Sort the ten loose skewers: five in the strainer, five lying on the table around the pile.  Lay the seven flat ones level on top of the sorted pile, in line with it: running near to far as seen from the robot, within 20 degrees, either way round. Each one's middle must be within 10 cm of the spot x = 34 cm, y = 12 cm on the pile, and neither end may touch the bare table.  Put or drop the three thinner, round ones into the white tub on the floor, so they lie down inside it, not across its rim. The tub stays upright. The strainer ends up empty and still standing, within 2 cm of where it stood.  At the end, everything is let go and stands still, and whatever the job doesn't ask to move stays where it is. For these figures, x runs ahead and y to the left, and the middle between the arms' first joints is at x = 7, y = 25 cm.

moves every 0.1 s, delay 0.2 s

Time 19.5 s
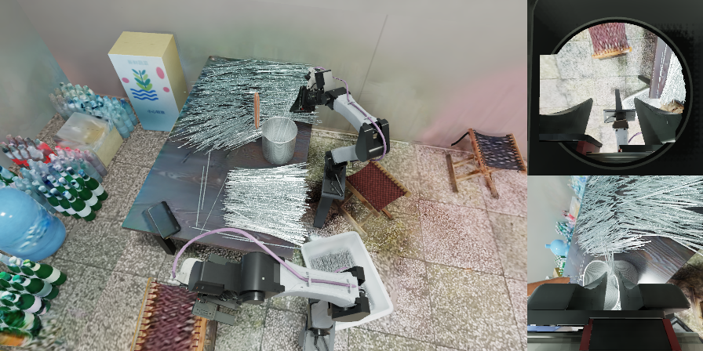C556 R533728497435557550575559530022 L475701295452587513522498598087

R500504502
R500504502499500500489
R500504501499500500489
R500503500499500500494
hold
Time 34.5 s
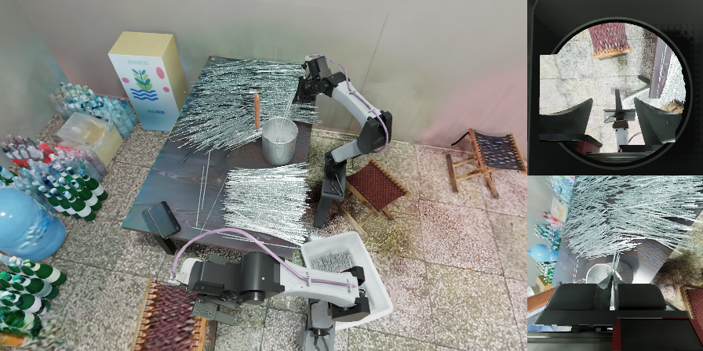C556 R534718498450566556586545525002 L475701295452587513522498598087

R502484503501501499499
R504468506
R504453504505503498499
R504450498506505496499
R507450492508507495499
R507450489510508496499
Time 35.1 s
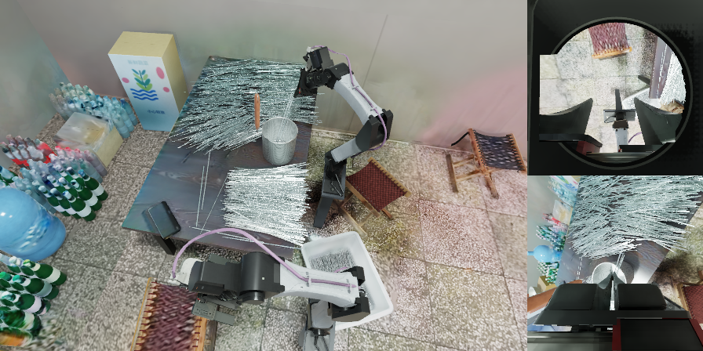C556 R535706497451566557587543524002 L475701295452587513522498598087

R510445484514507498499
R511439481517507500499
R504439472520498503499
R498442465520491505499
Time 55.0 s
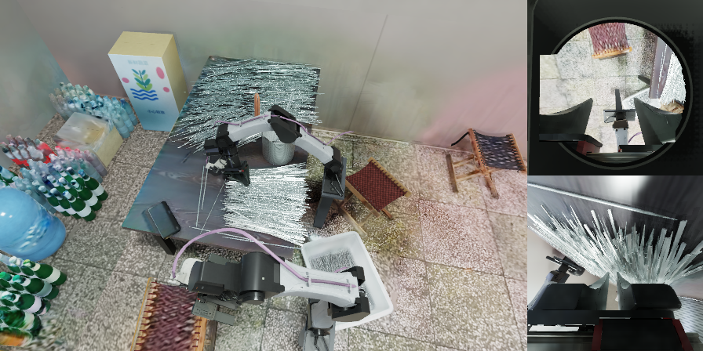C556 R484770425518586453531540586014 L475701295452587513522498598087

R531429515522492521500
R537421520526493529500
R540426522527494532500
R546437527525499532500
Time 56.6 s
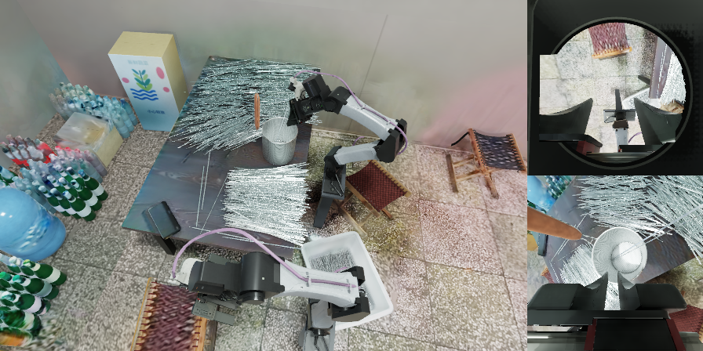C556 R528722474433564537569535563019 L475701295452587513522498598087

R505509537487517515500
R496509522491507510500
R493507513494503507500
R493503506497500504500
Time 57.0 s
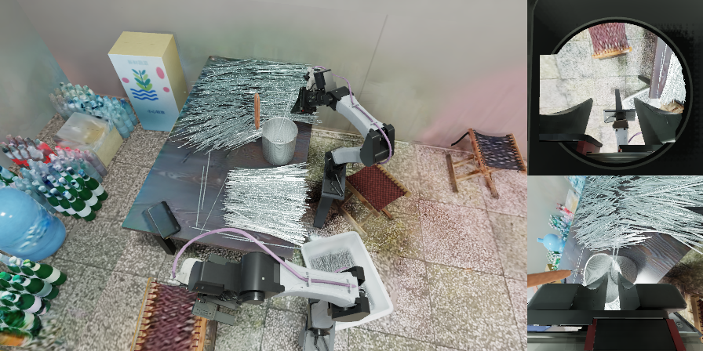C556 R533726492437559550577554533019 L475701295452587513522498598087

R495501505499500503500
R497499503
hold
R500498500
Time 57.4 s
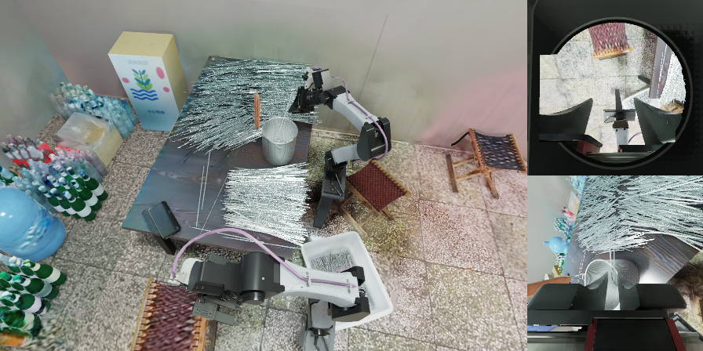C556 R531728495435559548575558531019 L475701295452587513522498598087

R500498500
R500498500
R500498499
R500497500
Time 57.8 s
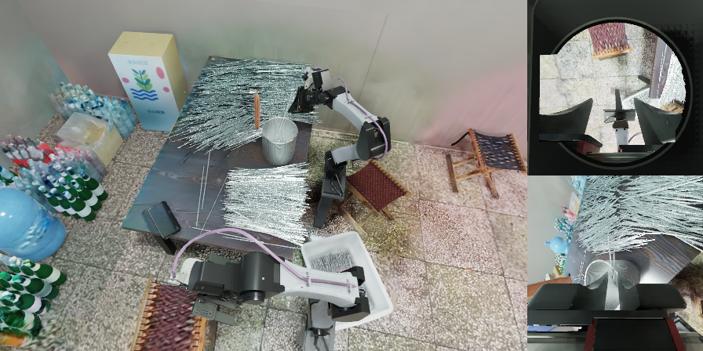C556 R531728495435558548575559531019 L475701295452587513522498598087

R501498500
R501498500
R500498500
hold
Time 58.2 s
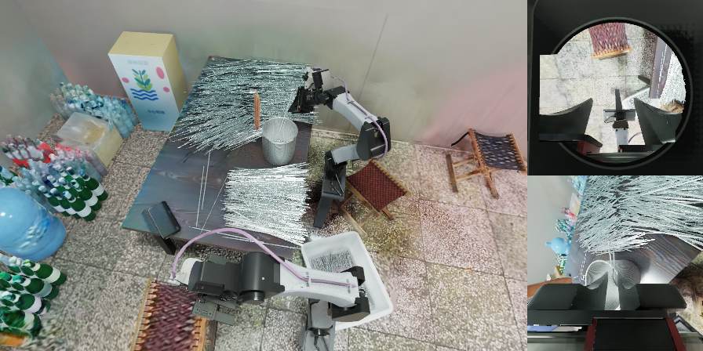C556 R531728495434558548575559530019 L475701295452587513522498598087

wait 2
R498503504
R496506509
R496509510
R497512508497500498500
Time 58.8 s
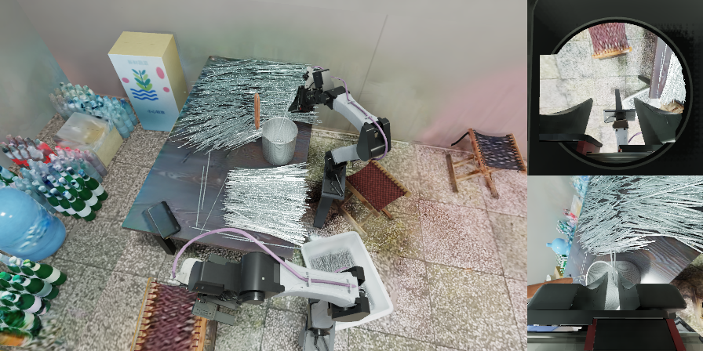C556 R531727496434556549574559531019 L475701295452587513522498598087

R499509504497500499500
R499506502
R500504501
R500505501
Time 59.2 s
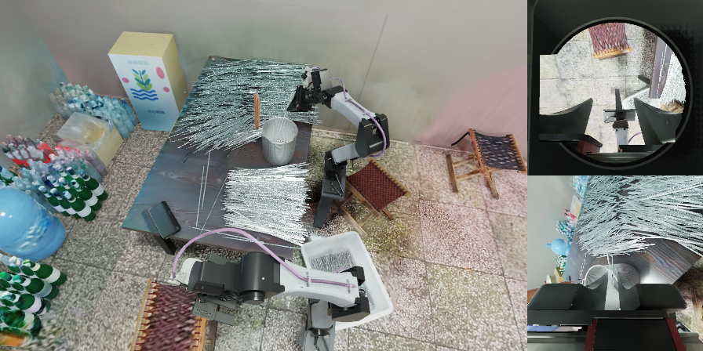C556 R530729499434557549574559531019 L475701295452587513522498598087

R500505501
R500505501499500499492
R500504500499500499492
R500502500499500499495
hold
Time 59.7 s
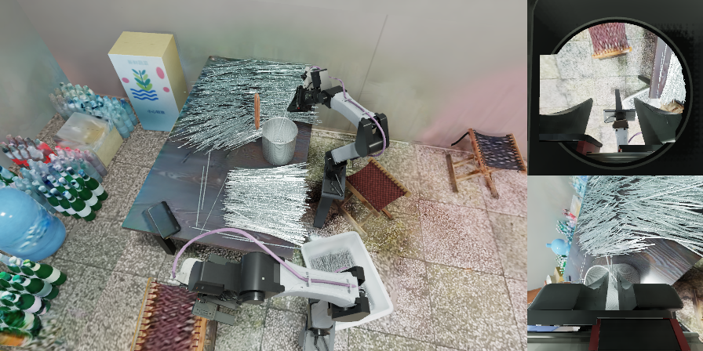C556 R530729499434557549574560531014 L475701295452587513522498598087

hold
hold
R500499500500500500488
R500499500500500500488
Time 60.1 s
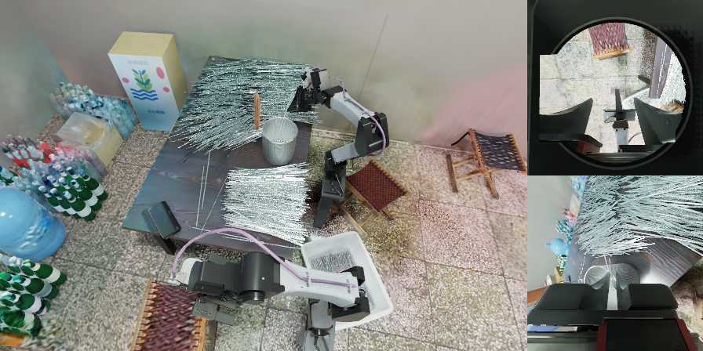C556 R530730499434558548574560530012 L475701295452587513522498598087

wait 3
R501493502503499499499
R501486503505498498499
R502482502505498496499
R503478502505498495499
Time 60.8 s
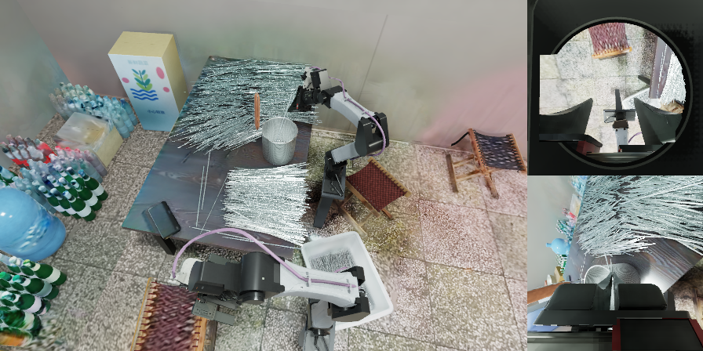C556 R530730498434558548574559530002 L475701295452587513522498598087

R502467502506504490499
R502459502506510485499
R501465506507509489499
R502478511506508495499
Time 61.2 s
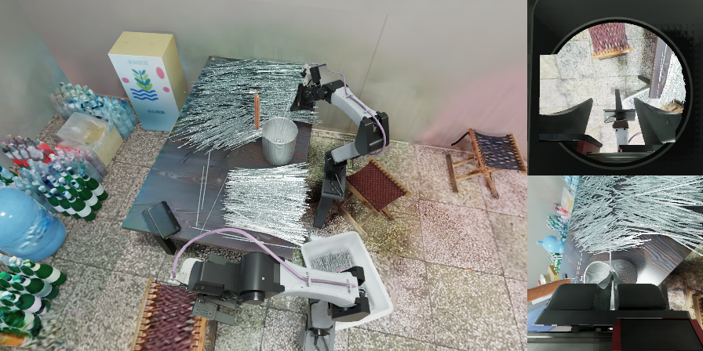C556 R531725497440565547580552530002 L475701295452587513522498598087

R504491509504506497499
R502493506502504499499
R500490505503503501499
R499490504503502501499
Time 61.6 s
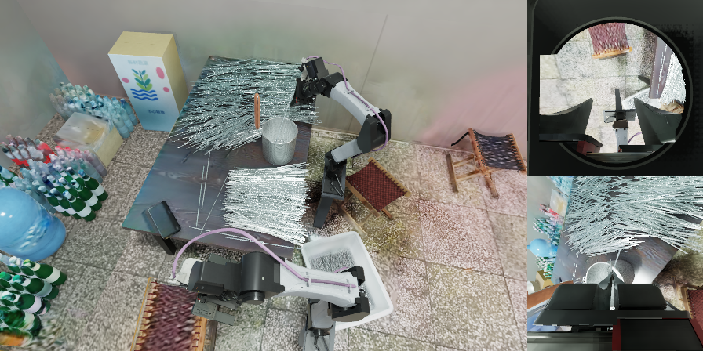C556 R532720497448568552585545527002 L475701295452587513522498598087

R499492502
R498494501
R499496501
R499498500
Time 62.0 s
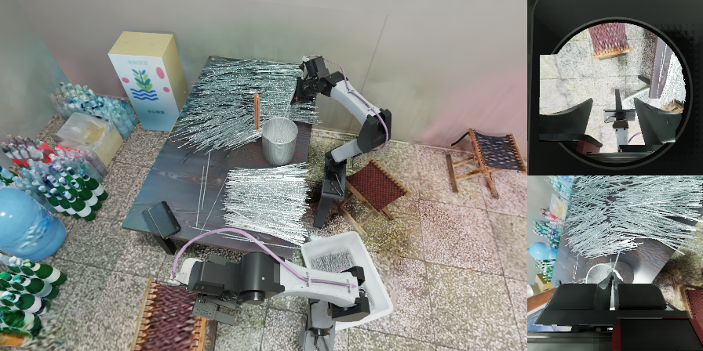C556 R532719498449567554586544526002 L475701295452587513522498598087

hold
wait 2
R501484503501499499499
R503468506503499498499
R503452502507499496499
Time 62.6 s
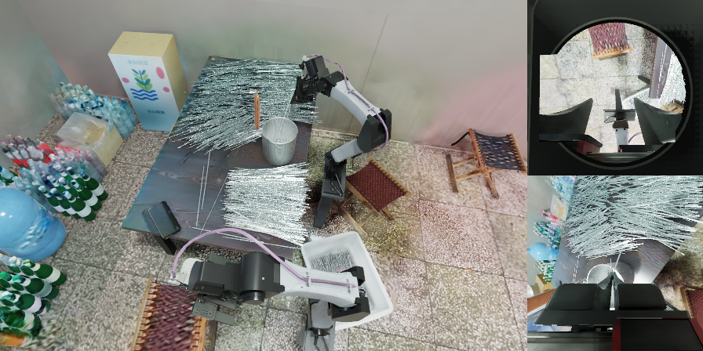C556 R532717498449567554586544526002 L475701295452587513522498598087

R503448495510498493499
R504448488513499492499
R505450485515499492499
R508446478518499495499
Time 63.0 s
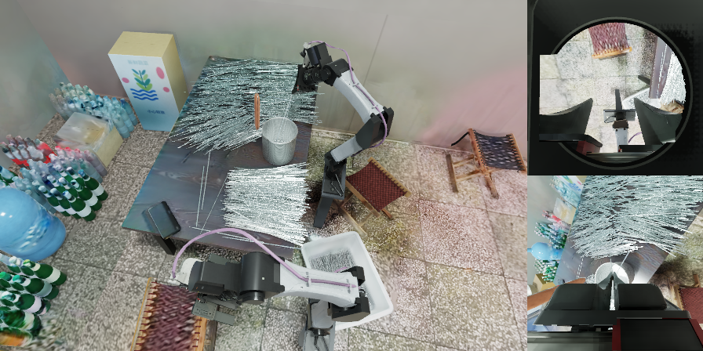C556 R532701496450564558586540530002 L475701295452587513522498598087

R510439473520500498499
R510437463520496505499
R511438457519492510499
R504466445510482506499
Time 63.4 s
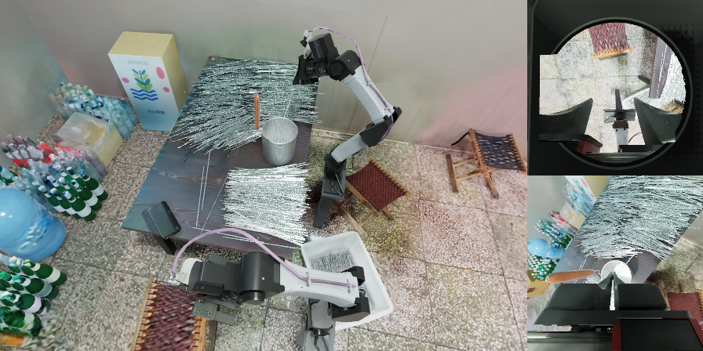C556 R530681486446554565584532544002 L475701295452587513522498598087

R494492437503474500499
R487524436498469489499
R485540438497468482499
R489553439498468477499
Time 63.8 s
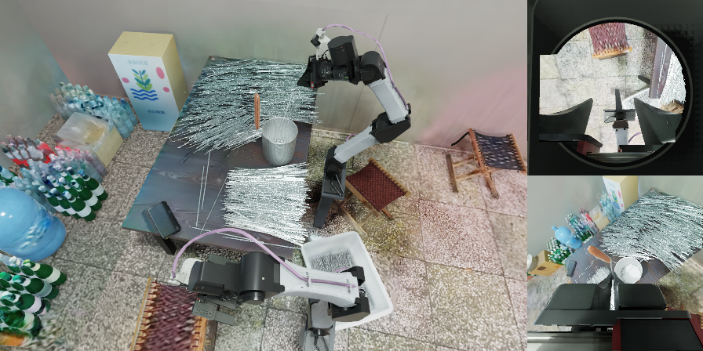C556 R531668463424541551564532570002 L475701295452587513522498598087

R492561438500467473499
R499565436502466470499
R506565434504465469499
R514564434506464469499
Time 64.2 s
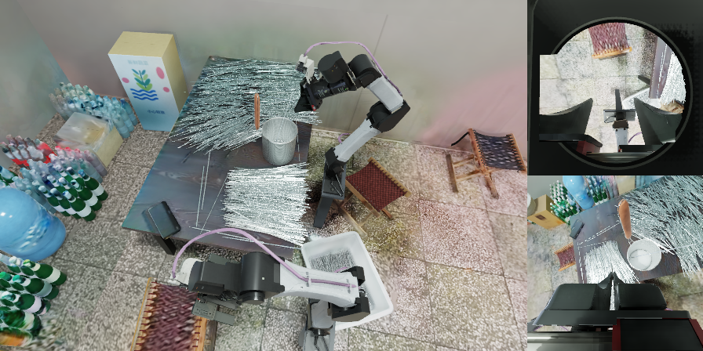C556 R528682442421559519537521590002 L475701295452587513522498598087

R520563436507464469499
R527563437510465468499
R533561439512464469499
R537561441515465470499
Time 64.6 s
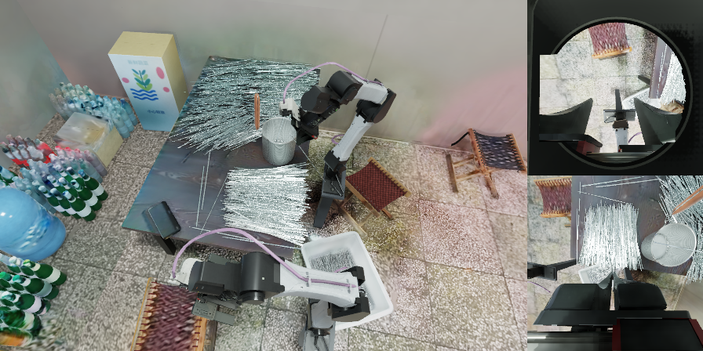C556 R531700419442581495502507600002 L475701295452587513522498598087

R541561444516465470499
R544560448518466472499
R547560452519467474499
R548560455518468477499
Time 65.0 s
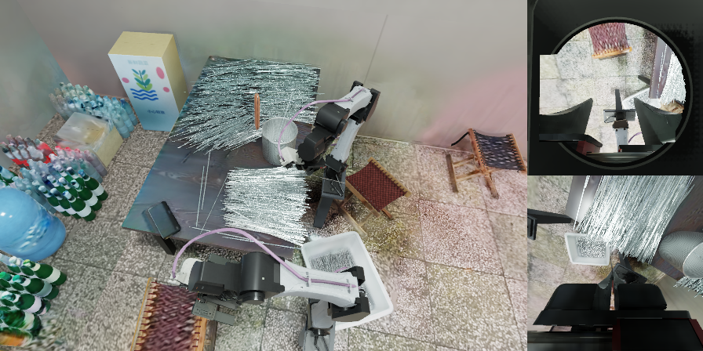C556 R542718397471595491463498593002 L475701295452587513522498598087

R549560457518469478499
R549561461517469480499
R549562463516470482499
R547561464513471484499
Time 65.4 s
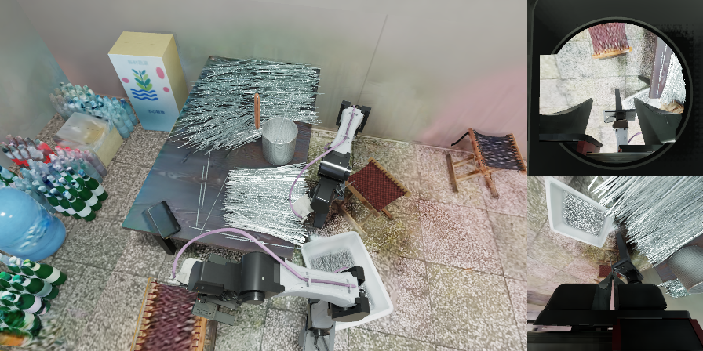C556 R556736380494600505432492573002 L475701295452587513522498598087

R546560465511471485499
R545561466509472486499
R544562469508472486499
R543564470506473487499
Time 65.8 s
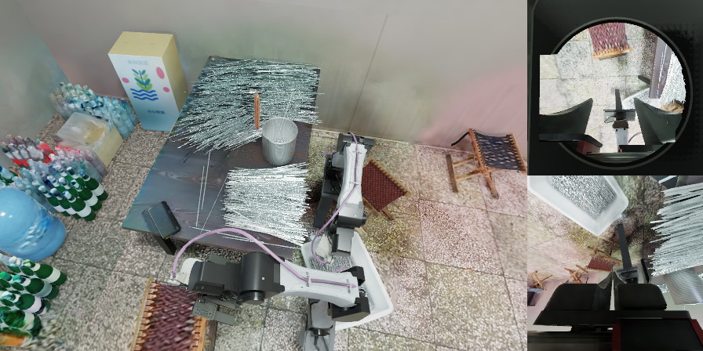C556 R571757366503598520412494546002 L475701295452587513522498598087

R541566472505473487499
R540567473503474487499
R539569475502475486499
R538569476501476486499
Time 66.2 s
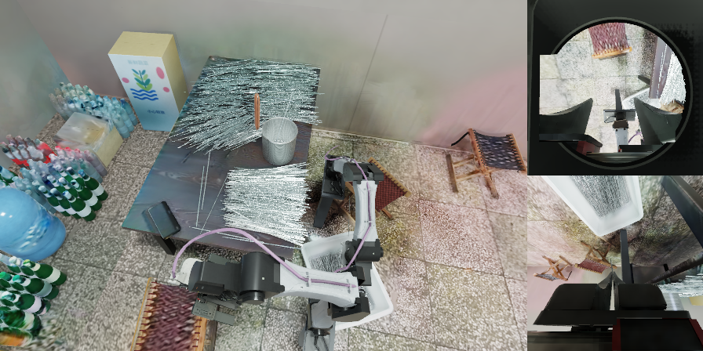C556 R585779354506596526402501519002 L475701295452587513522498598087

R537570476500476486499
R536570477498477486499
R535569479496478485499
R529558486497481486499
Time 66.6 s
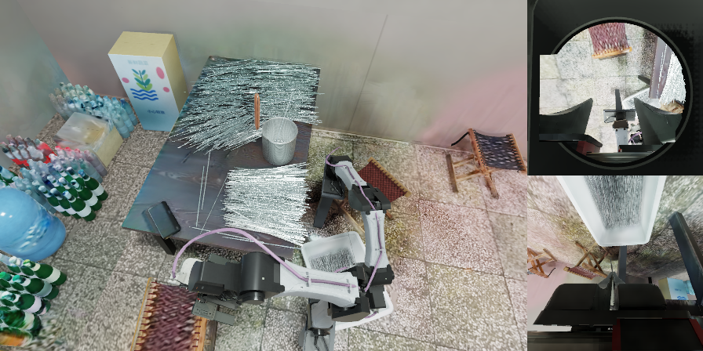C556 R597802343510596526401512494002 L475701295452587513522498598087

R523547490497484488499
R514529497499490491499
R507516502501494493499
R504508505502496495499
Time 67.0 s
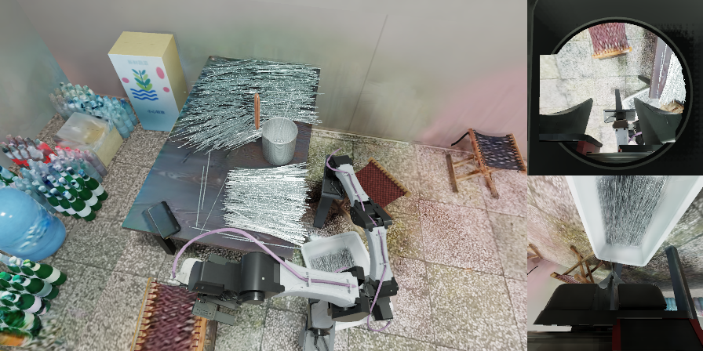C556 R606819336515596522405520475002 L475701295452587513522498598087

R503508506503498496499
R502509509504498497499
R502509510504499497499
R501508510504499498499
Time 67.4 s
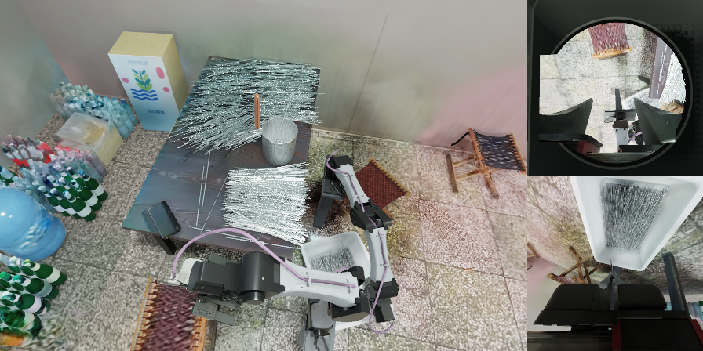C556 R607820334517597520407522471002 L475701295452587513522498598087

R500505508503499498499
R500503507
R499502505
R499502505
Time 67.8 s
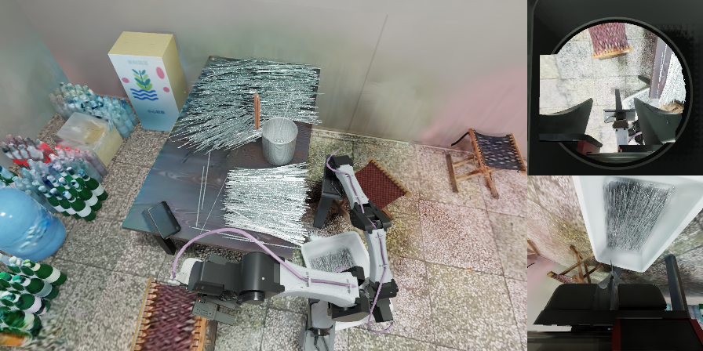C556 R607822335519596521408525470002 L475701295452587513522498598087

R499502504
R499502504
R499501502
hold
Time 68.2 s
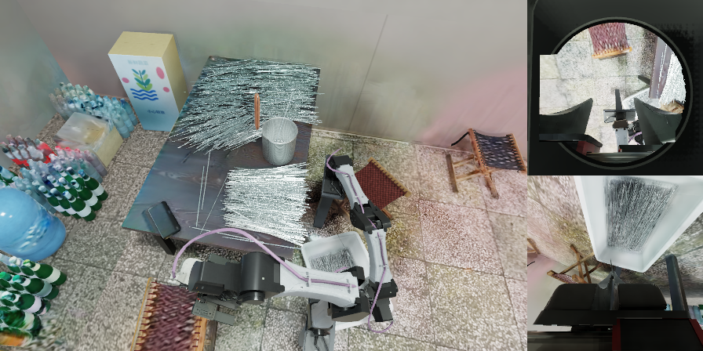C556 R608822336520595523408526470002 L475701295452587513522498598087

hold
hold
R500500500500500501514
R500499500500500501514
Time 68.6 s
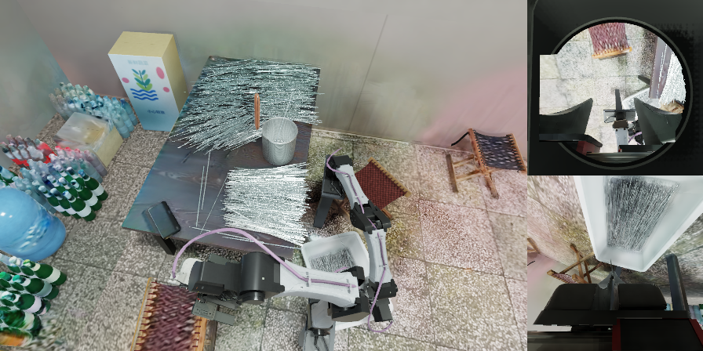C556 R607822336519595523408526470002 L475701295452587513522498598087

R499499500500501500510
hold
hold
R501498498
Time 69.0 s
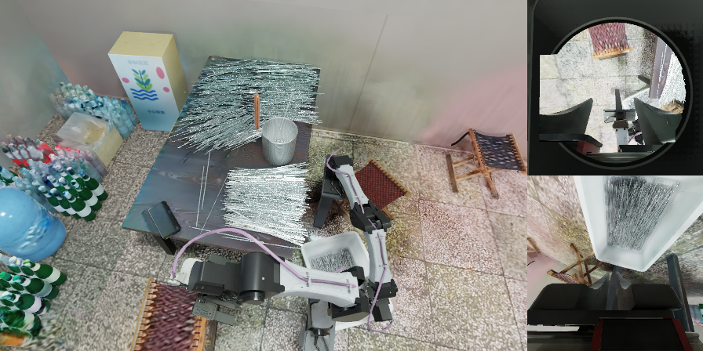C556 R607822337519595524408526471014 L475701295452587513522498598087

R494486507502504502500
R486475516504509503500
R476453524505516504500
R467431518502521505500
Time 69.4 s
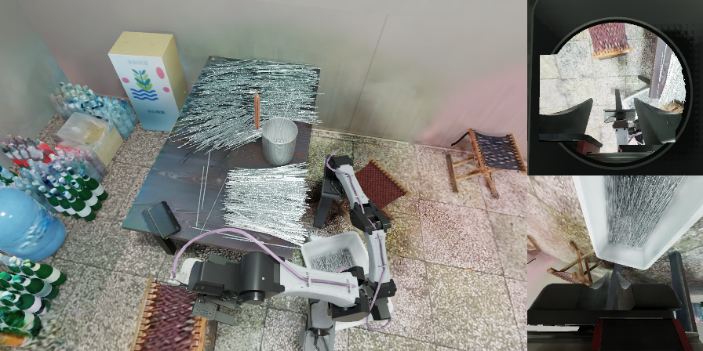C556 R606823342518594529407527473014 L475701295452587513522498598087

R461421516499525505500
R460424520499526505500
R460432529501527505500
R460438533502527505500
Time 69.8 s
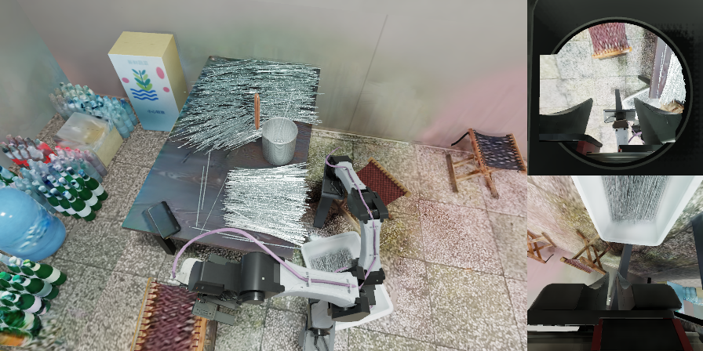C556 R596807355521591536403524495014 L475701295452587513522498598087

R459440535500529505500
R458439536499530505500
R457439537498532505500
R456441537497534506500
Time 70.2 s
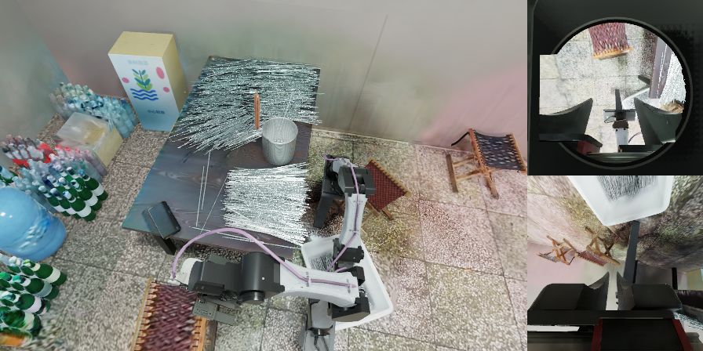C556 R583788370527590534405519525014 L475701295452587513522498598087

R455444539495535507500
R455446541494536508500
R454448544492537511505
R454451546491538513505
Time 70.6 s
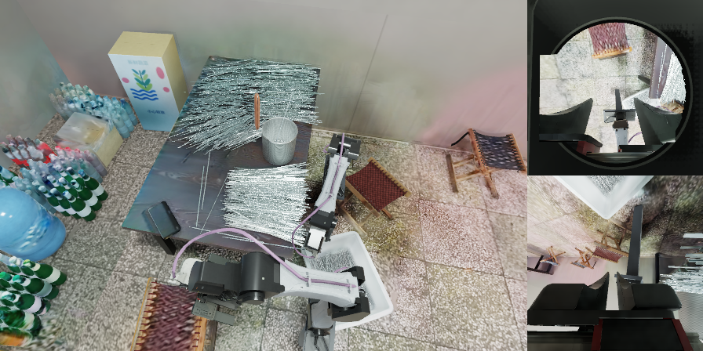C556 R568770384535591522421516559014 L475701295452587513522498598087

R456453550490539517500
R457455553490540519500
R461457557491541523500
R464459558493542525500
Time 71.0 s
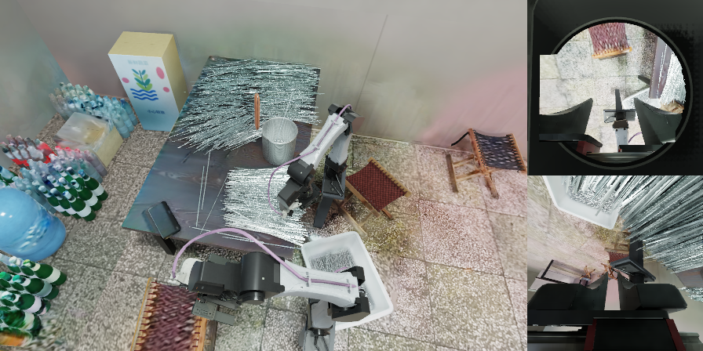C556 R553754400528596497453517586019 L475701295452587513522498598087

R471462560495542526500
R474464560497542526500
R479466560499541527500
R482468560500541527500
